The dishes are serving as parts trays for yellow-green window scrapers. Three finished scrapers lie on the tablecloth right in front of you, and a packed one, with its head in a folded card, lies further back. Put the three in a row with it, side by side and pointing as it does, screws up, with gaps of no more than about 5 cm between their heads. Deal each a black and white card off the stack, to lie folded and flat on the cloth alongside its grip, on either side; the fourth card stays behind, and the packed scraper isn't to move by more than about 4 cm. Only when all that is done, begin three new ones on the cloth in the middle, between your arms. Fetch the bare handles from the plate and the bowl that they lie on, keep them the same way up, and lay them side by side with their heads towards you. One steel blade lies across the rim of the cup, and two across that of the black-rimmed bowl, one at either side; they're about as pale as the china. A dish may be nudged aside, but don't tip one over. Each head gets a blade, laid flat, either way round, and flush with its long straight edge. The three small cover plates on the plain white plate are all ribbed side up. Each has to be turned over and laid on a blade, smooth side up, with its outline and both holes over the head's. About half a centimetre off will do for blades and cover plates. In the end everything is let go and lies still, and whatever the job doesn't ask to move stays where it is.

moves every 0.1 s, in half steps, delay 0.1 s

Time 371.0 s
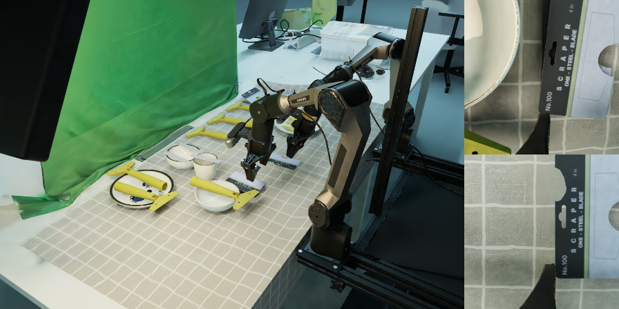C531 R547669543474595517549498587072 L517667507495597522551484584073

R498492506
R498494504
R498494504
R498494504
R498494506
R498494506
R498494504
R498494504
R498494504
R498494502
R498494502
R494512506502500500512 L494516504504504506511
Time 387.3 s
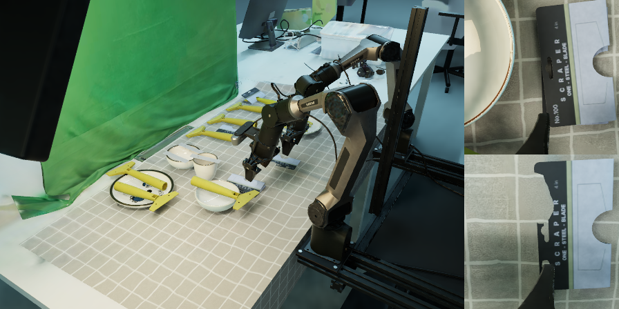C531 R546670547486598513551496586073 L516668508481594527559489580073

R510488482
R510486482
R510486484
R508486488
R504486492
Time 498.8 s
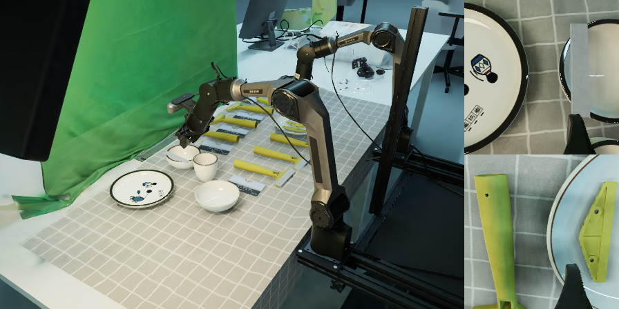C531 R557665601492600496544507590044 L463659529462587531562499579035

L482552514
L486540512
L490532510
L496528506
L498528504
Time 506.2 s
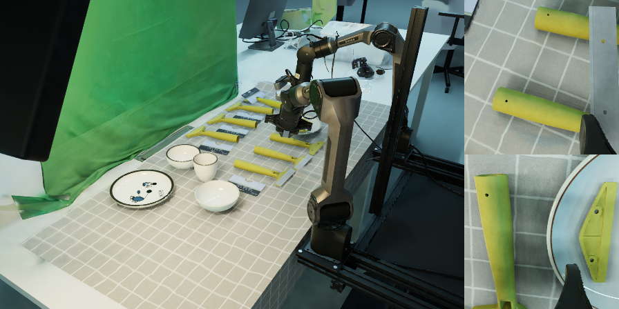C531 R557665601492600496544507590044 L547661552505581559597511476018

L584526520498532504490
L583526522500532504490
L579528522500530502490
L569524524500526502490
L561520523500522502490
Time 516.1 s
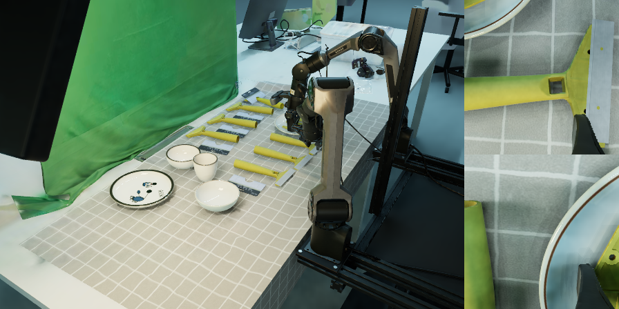C531 R554681603491600496544507590028 L569674561524582552589502455028

L502442490497464462500
L502446486495464462500
L504450482493464462500
L504450480493464460500
L504450478493464460500
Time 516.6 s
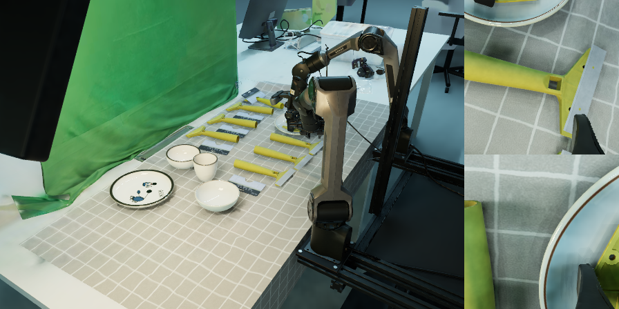C531 R554681603491600496544507590028 L569665560529578556595481477028

L502450478493466460500
R502480500 L504450478493466460500
R502460500 L504450478493468458500
R502434492498490510500 L504450478493468458500
R500410482494482522500 L504452478493468458500
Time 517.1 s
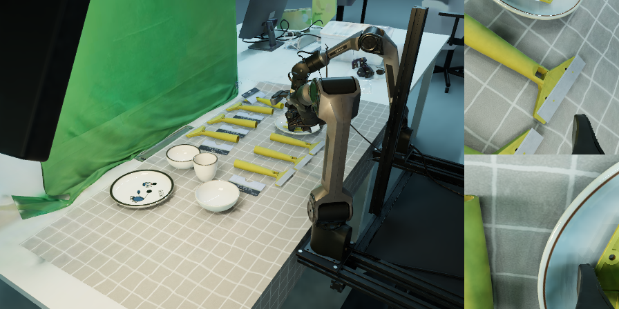C531 R556680602495600495543506590028 L568655556534572560590457501028

R490416486497484526500 L504464484495478470500
R493414474495480530500 L504464482495478470500
R499412462493474532500 L504460480495476466500
R497428468495480526500 L504466484497482474500
R497424464497476528500 L506462482497482470500
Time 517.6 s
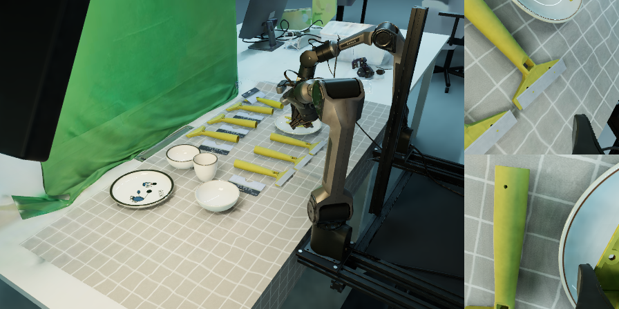C531 R555666598481598490526515596028 L567648553536567565577440519028

R499418458497474532500 L504458480495478466500
R503410446497466536500 L503452476495474460500
R503406442497464540500 L503448476495472456500
R505408440499464540500 L503448474495474456500
R505410438499462540500 L503448474495474456500
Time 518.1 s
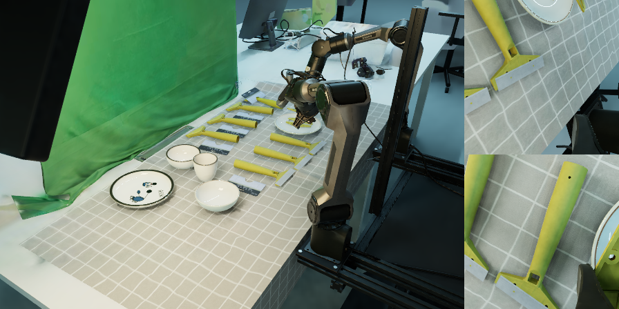C531 R557652588465592482499519598028 L566639549540559570553423535028

R505412438501464542500 L503446474495474454500
R505412438501464542500 L503446474495474454500
R507414438503464542500 L503446474495476454500
R507414438503464542500 L503446474497476454500
R507414438503464542500 L503446474497478452500
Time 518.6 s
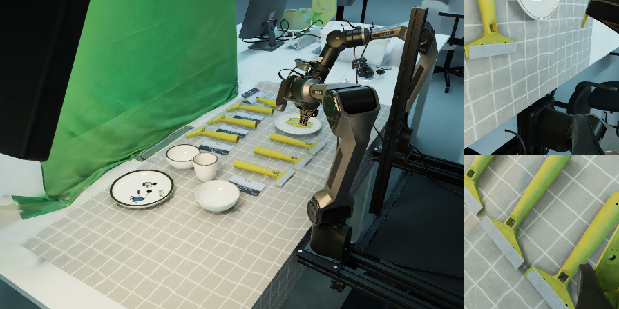C531 R559640577451583473471514595028 L565629545542550576521413545028

R509414438503464544500 L503444474497478452500
R509416438505464544500 L503444474497480452500
R511416436505464544500 L503442472499480452500
R511416438507466544500 L503442472499482452500
R513416438507466544500 L503442472499482450500
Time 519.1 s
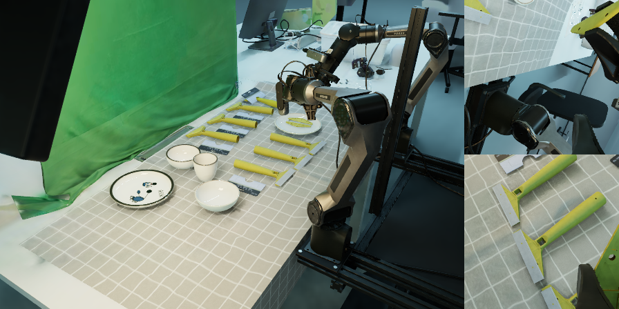C531 R560629567442572463449502586028 L563619540542539582488413548028

R513416438505466544500 L503442472501484450500
R515416438505466546500 L503442472501484450500
R515416438505466546500 L503440472501486450500
R517416440505466546500 L503438470501488450500
R517416440505466546500 L503438470503488450500
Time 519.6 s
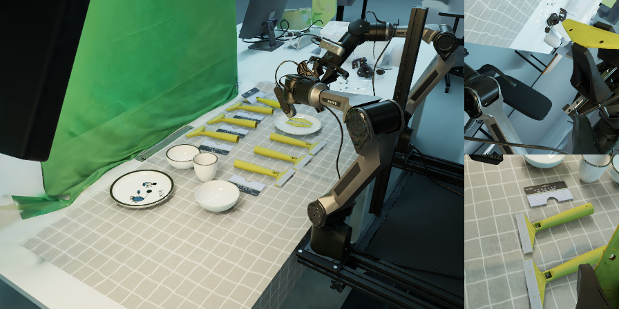C531 R562617556435558451431481570028 L562607535541525588451425544028

R517412440505466546500 L503436470503490448500
R519410438505466548500 L503438470505492450500
R519406440505468550500 L503440470505494452500
R519410444503470546500 L506460480505496470500
R517416452503476542500 L508476488504500484500
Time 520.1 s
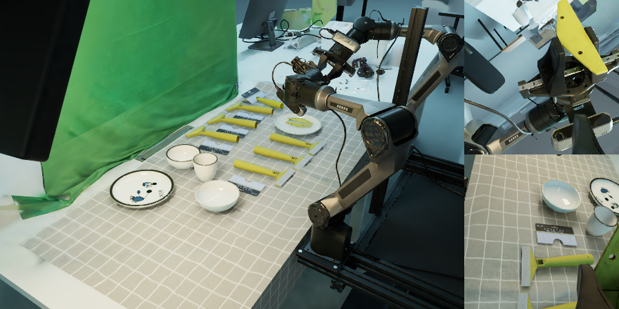C531 R564608546435547440424463553028 L560598531540512591429441539028

R517424460501480536500 L508488494504502494500
R517432468499484530500 L508492494
R515438474499488528500 L508492494
R517442476499488526500 L508490496
R515444476499490524500 L508490496
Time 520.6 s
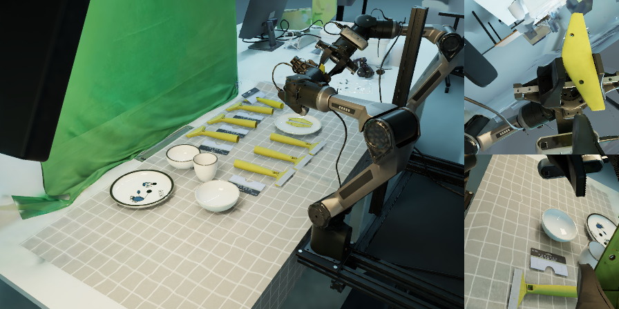C531 R565602541436540434424452544028 L560598530540512591428442539028

R515442478498490522500 L508490496
R515442478496490522500 L508490496
R515444478496490522500 L508490496
R516452482496492520500 L508490496
R514456486496496516500 L508492496
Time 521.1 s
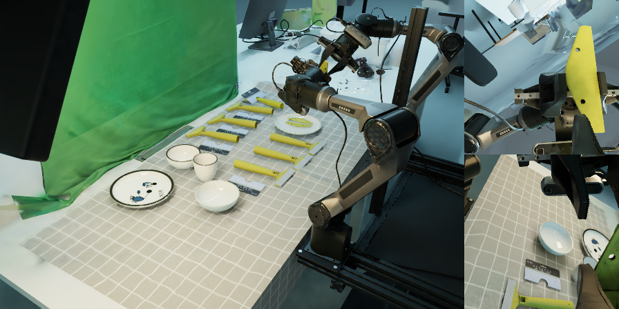C531 R565599539437536431425447540028 L561597530540511591428443539028

R514460490496498514500 L506496496
R514460492496498512500 L504498498
R512460492496498512500
R512460492496498512500
R512462492496498512500
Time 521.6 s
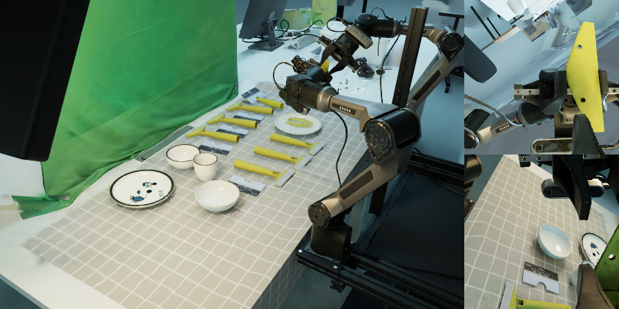C531 R565599538438536431426446539028 L561596530541510591428443539028

R512462492496498512500
R512464492496500512500
R512464492494500512500
R512464492494500512500
R514464494496498510500
R514464494496498510500
R514464494496500510500
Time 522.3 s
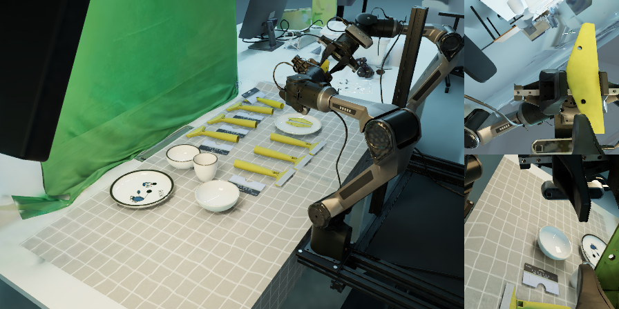C531 R565599538438536430425446539028 L561596530541510591428442538028

R512464492496500512500
R512464494496500512500
R512464494496500512500
R512464494496500512500
R512464494496500510500 L502508518500502498529
R512464494496500510500 L505516536500502496529
R512464494496500512500 L507522550500500496516
R512464494496500512500 L499526556
R512464494496498512500 L497524550
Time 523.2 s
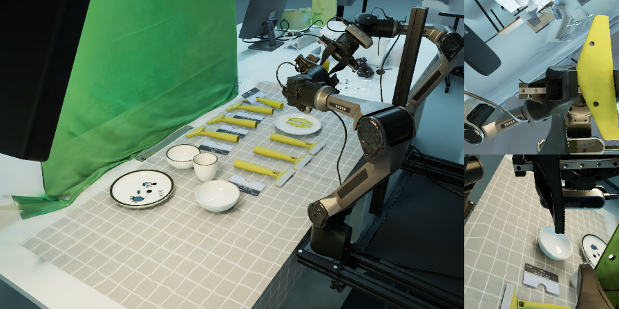C531 R565599538438536430425446539028 L564598535544508590429443540056

R512464494496498512500 L495522544
R512464494496500512500 L501512534
R512464494496500510500 L501504528
R512464494496500510500 L503498524
R512464494496500512500 L503494524
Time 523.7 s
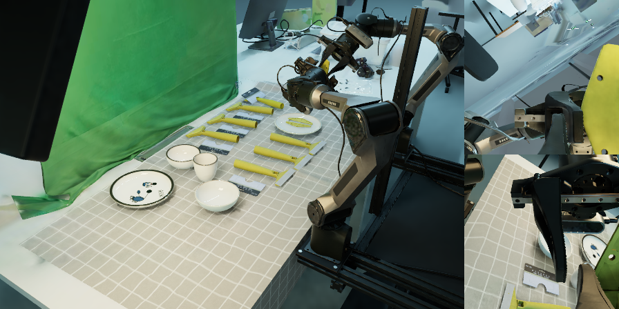C531 R565599538438536430425446539028 L566600541543509590428443540056

R512464494496500512500 L502494522
R512464494496500512500 L502492522
R512464494496500510500 L500494518
R512464494496500510500 L496496516
R512464494496500510500 L492498512
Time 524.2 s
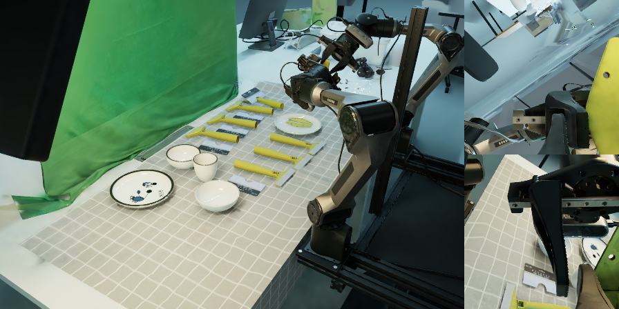C531 R565599538438536430425446539028 L568599542543509590428443540056

R512464494496500512500 L492498512
R512464494496500512500 L492498510
R512464494496498512500 L492498510
R512464494496498512500 L492500510
R512464494496500510500 L492498510
R512464494496500510500 L492498510
R512464494496500512500 L492498510
R512464494496500512500 L492500510
R512464494496500512500 L492500510
R512464494496500510500 L494500508
R512464494496500510500 L496498506
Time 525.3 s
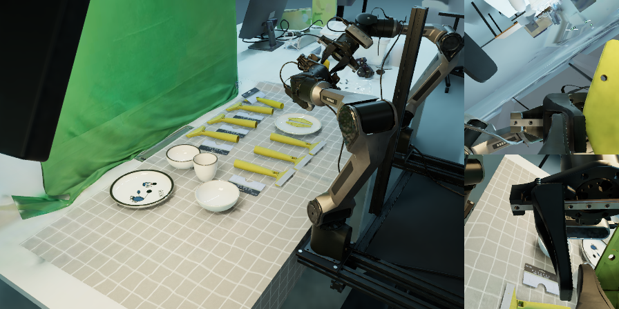C531 R565599538438536430425446539028 L567599543542509590428443539056

R512464494496500510500 L496498506
R512464494496500512500 L496498506
R512464494496500512500 L496498506
R512464494496498512500 L496500506
R512464494496500512500 L496500504
R512464494496500510500
R512464494496500510500
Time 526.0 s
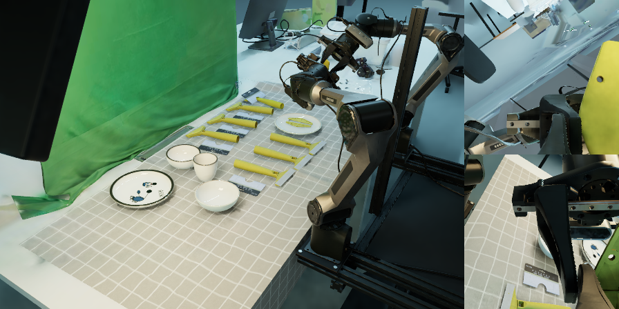C531 R565599538438536430425446539028 L567599544542509590427443539056

R512464494496498512500
R512464494496500512500 L498504504
R512464494496500512500 L498504506
R512464494496500510500 L498506506
R512464494496500510500 L498506506
R512464494496500512500 L500504504
R512464494496500512500
R512464494496500512500
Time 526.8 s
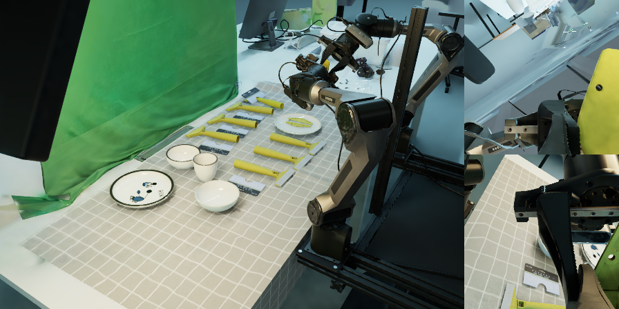C531 R565599538438536430425446539028 L566600545542509591427444539056

R512464494496500512500
R512464494496498512500
R512464494496500512500
R512464494496500510500
R512464494496500510500
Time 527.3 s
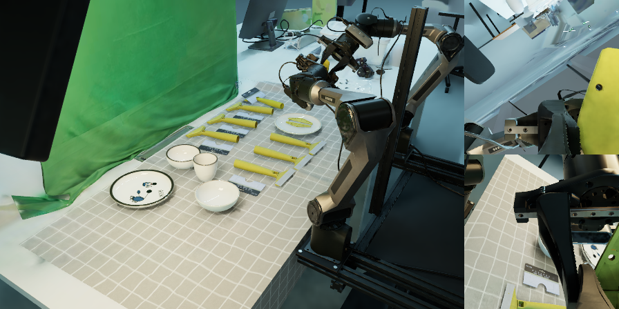C531 R565599538438536430425446539028 L567600545542509591427443539056

R512464494496498512500
R512464494496500512500
R512464494496500512500
R512464494496500510500
R512464494496500510500
R512464494496500512500
R512464494496500512500
R512464494496500512500
R512464494496500512500
R512464494496498512500 L498504502502500500500
R512464494496500512500 L496510504
R512464494496500510500 L494514506
R512464494496500510500 L496510504
R512464494496500512500 L498510504
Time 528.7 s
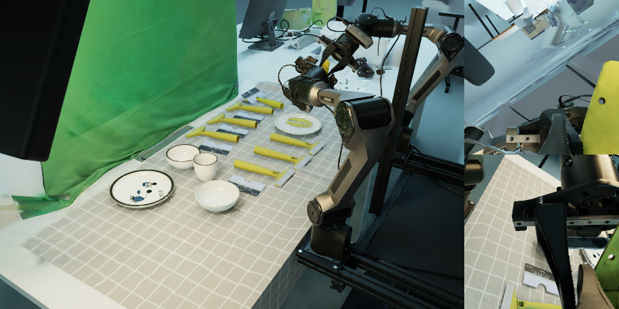C531 R565599538438536430425446539028 L566603546541509591427443538056

R512464494496500512500 L498510504
R512464494496500512500 L500506502
R512464494496500512500
R512464494496500512500
R512464494496500512500 L502496498
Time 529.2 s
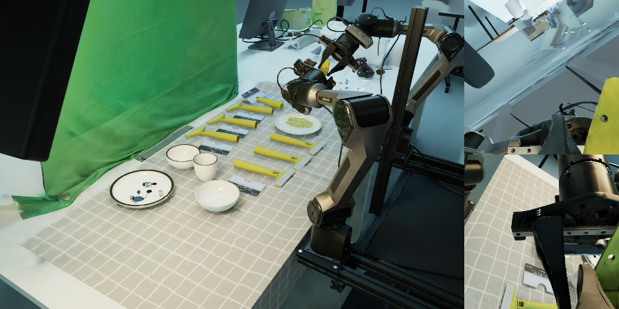C531 R566598538438535430425446539028 L565604546541509591427443538056

R512464494496500510500 L502498498
R510470494496500510500
R506478496498500508500
R506482498
R504484498
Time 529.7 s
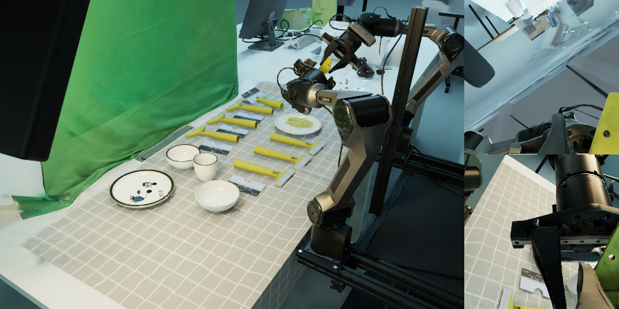C531 R567596537437533430427444539028 L566604546541509591427443538056

R504484498
R504484498
R504484498
R504486500
R502488500
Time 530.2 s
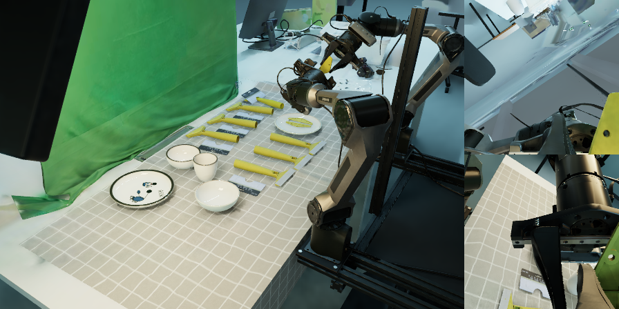C531 R567595537437532429427444539028 L566604546542508590427443539056

R500490500
R500492500
R500494500
R500494500
R500494500
R500494502
R500494502
R500494502
R500496500
R500496500
R500496500
R498496502
R498496502 L500496502
R498496502 L500492502500502498500
L500494502
L500492502
L500492502
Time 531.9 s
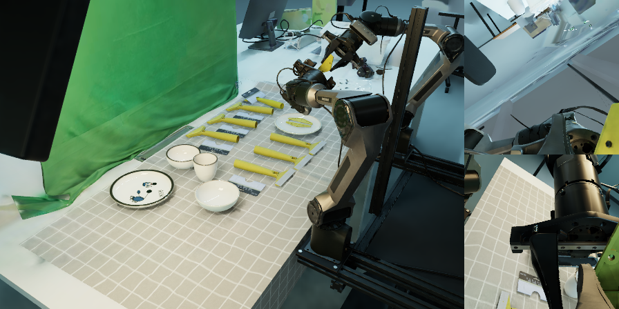C531 R567595537437532429428443539028 L566604546542508590427444539056

L500490502
L500490502
L500490502
L500490500
L500490500
L500490500
L502490500
L502490500
L502492500
L502494500
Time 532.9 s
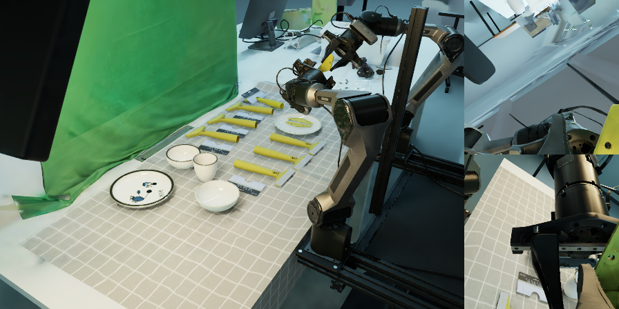C531 R567594537437531429428443539028 L565604547542508590427444539056

L502494500
L502496500
L502496500
L502496500
hold
hold
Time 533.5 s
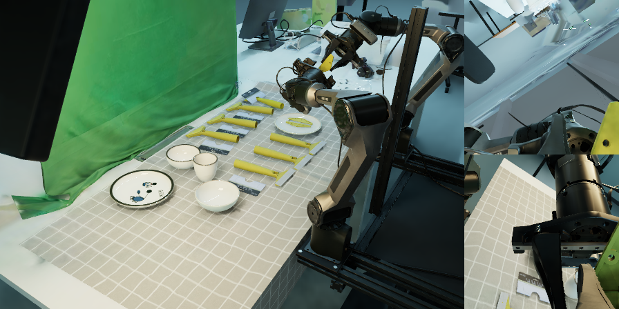C531 R567594537437531429428443539028 L565603547542508590427444539056

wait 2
L502490498500500504500
L506482498500500506500
L508478496498498508500
L508476494498498508500
L504480494500498506500
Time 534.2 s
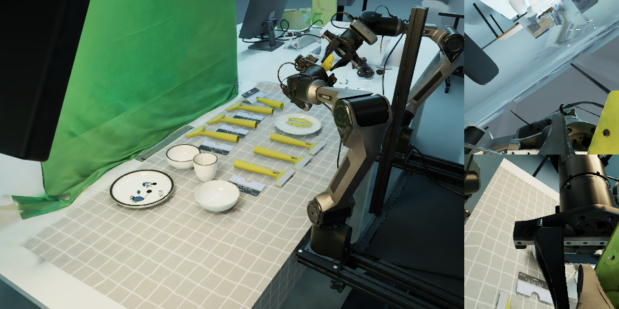C531 R567594537437531429428443539028 L567600546543510590430442541056

L502484496500498506500
L500490498
L500492498
L498494498
L498494498
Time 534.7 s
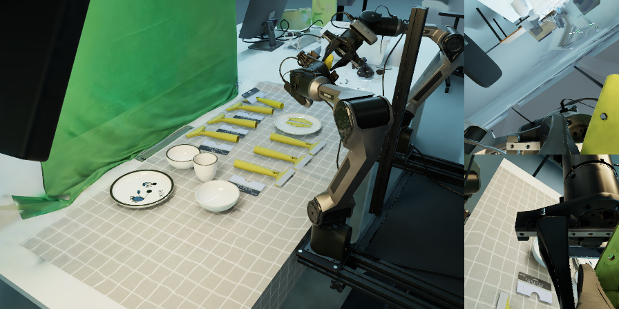C531 R567594537437531429428443539028 L567599546543512589431441541056

L498494500
L498494500
L498494498
L498496498
L498496498
L498496500
L498496500
L498496498
L498496498
L498496498
L498496500
L498496500
hold
L498496498
L498496498502498500466
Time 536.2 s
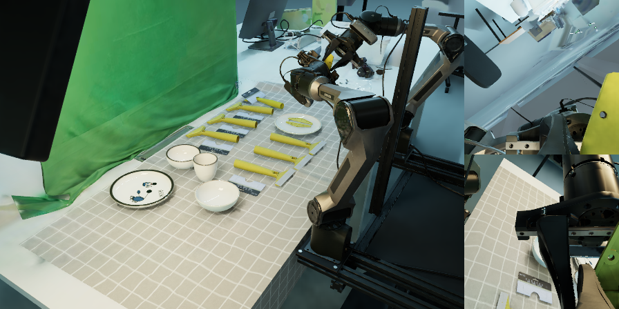C531 R567594537436531429428443539028 L568599546543512590431441541049

L498496498502498500466
L498498500502498500479
R504504498 L496496500502496500484
R502504498 L496496500502496500484
R502504498 L496496500502496500484
R502504498 L498496498
R502504498 L498496498
R502504500 L498496498
R502504500
R502504500
R502504498
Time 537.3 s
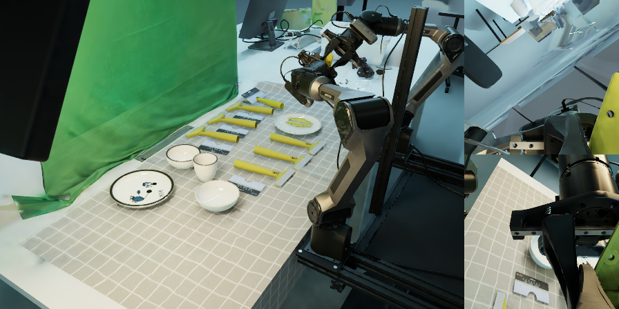C531 R567594537436531430429442539027 L568599546542512590431440540038

R502504498
R502504498
R502504500
R502504500
R502504500
R502504500
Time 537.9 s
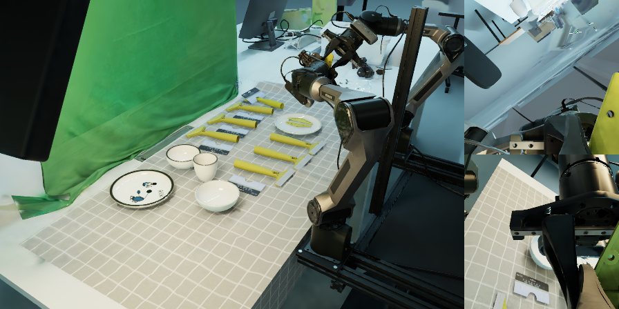C531 R567594537436531429429442539027 L568599546542511590431440540038

R502504500
R502504500 L498498502500500498514
R502504498 L500500500500500498510
R502504498 L500498500500500500506
R502504500 L500504502
R500504500 L502506502
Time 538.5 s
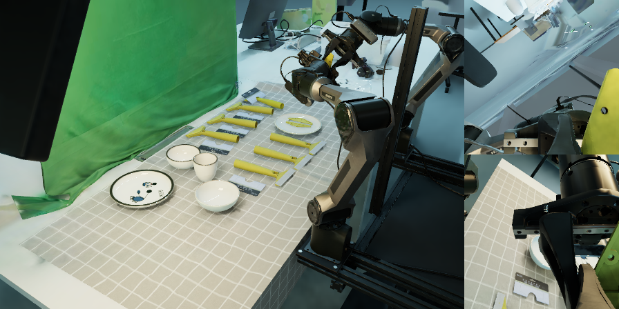C531 R567594537436531429429442539028 L567598546541510591429440539048

R502504500 L500506500
R502504500 L498508498
R500504500 L494508494
R502504500 L492510490
R502504500 L490512488
R502506498 L496512492
R502506498 L500512494
R502506498 L506512496496506502500
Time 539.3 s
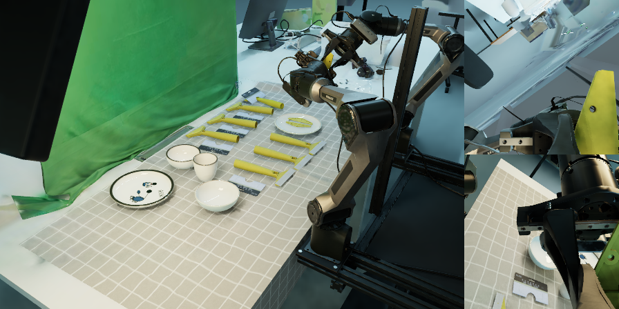C531 R567594537436530430429442539028 L565597545539509591429440537048

R502506500 L506512496496506502500
R502506500 L506514498496506502500
R502506500 L506514498496506502500
R502506500 L506514498496506502500
R502506498 L506514498496506502500
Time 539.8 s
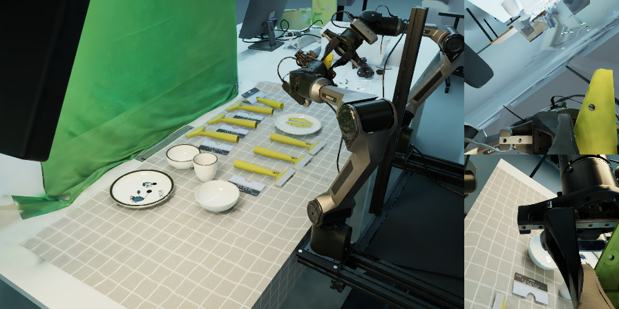C531 R567594537436530430429442539028 L565597544540509591429440537048

R502506498 L506514498496506502500
R502506498 L506514498496504502500
R502506500 L506514500496504502500
R502506500 L506514500496504502500
R502506500 L506514500496504502500
R502506500 L506514500496504502500
R502506500 L506514500496504502500
R502506498 L504514500496504502500
R502506498 L504512500
R502506498 L504510500
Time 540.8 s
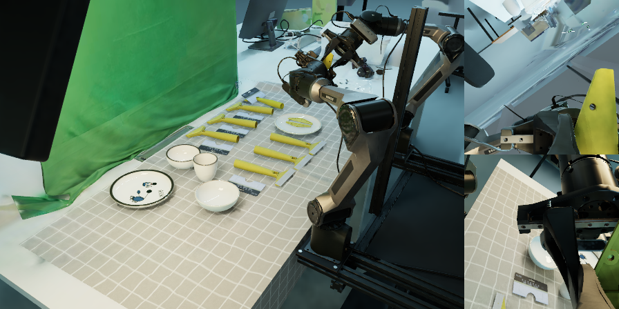C531 R567594537436530430429442539028 L565597544541509591429440538048

R502506500 L504510500
R502506500 L504510500
R502506500 L502510500
R502506500 L502510500
R502506500 L504508500
R502506500 L504508500
R502506498 L502508500
R502506498 L502508500
R502506498 L502508500
R502506500 L502508500
R502506500 L506510502
R502506500 L508512504
R502506498 L506512504
R502506498 L502510504
R502506500 L500510506
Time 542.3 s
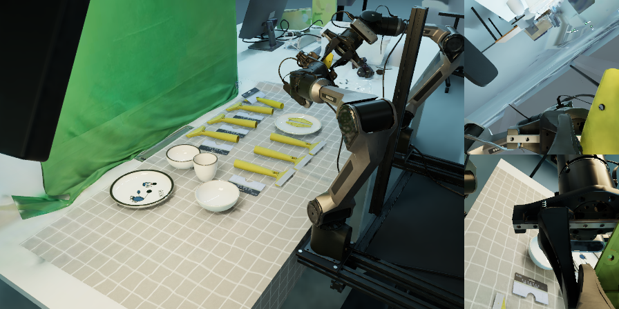C531 R567594537436530430429442540028 L566598544542510590430441539048

R502506500 L500508506
R502506500 L498508504
R502506500 L498508506
R502504500 L498510506
R502506500 L498510506
R502504500 L498510506
R502504500 L498508506
R502506498 L496508506
R502506500 L496508504
R502504500 L498506504
R502504500 L498506504
R502504498 L498506504
R502504500 L498506504
R500504500 L498506504
R502506500 L498506504
R502504500 L498504502
R502504500
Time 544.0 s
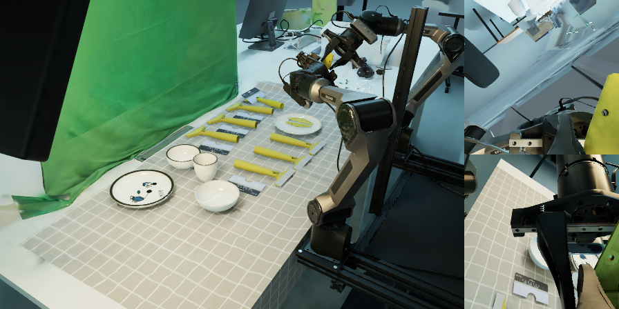C531 R567594537436530430429442540028 L566599544542511590430440539048

R502504498
R502504500
R500504500 L498500500500500500474
R502506500 L498500500500500500474
R502504500 L498502500500500500486
R502506500 L500500500500500500494
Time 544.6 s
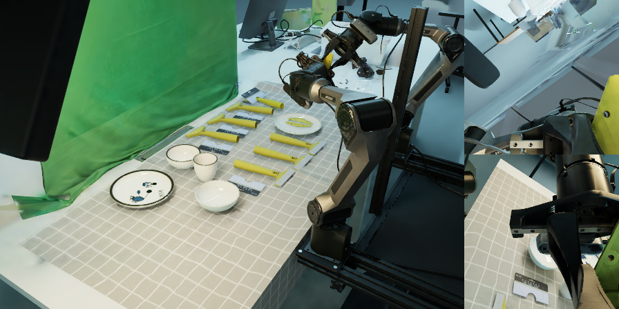C531 R567593537436530430429442540028 L566599544542511590430440539028

R502506498 L500500500500500500494
R502506498 L500500500500500500494
R502506500 L498500500500500500504
R502506500
R502506500
R502506500
R502506500
R502506498
R502504498
R502506500
R502506500
R502506500
R502506500
R502504500
R502504500
R502506498500498498514
R502506498500498498511
R502506498500498498505
R502504498
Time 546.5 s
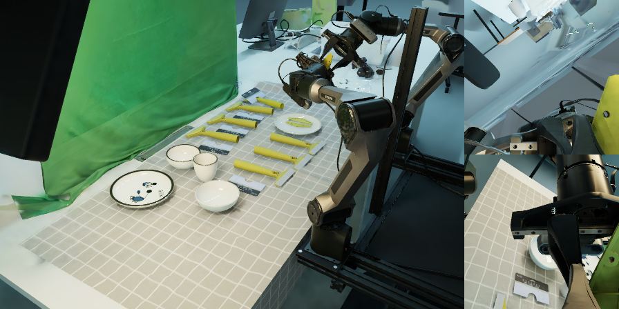C531 R567594537436530430429442540038 L566599545542511590430440540028

R502504500
R500504500
R500504500
hold
R512498514502504498500
R525490527502506498500
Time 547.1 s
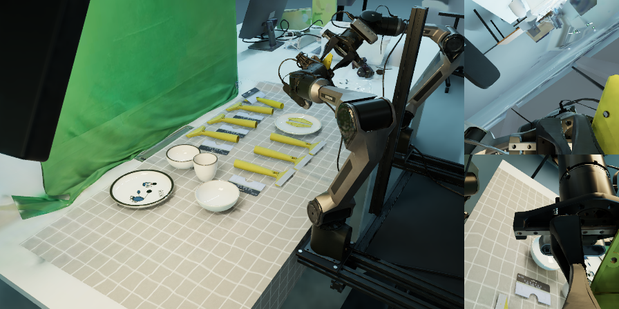C531 R567594537436531429428443540038 L566599545542511590430440540028

R533498539500520488500 L492504490502500506500
R535508541498530480500 L484510482504498512500
R529524541493536472500 L480518478507498528500
R521538542491538466500 L482520478511498542500
R513548542489538464500 L484522480511498550500
